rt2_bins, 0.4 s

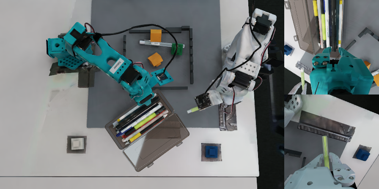R -147 -183 91, -13 6 -99, -92 -37 10, 10. L -151 13 92, -15 -17 -97, 77 59 -22, 16. Camera -255 -14 863, 15 5 -99, 6 -100 -4

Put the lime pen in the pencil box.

0 126 154 130 135 127 137 255 164 120 128 124 116 110 211
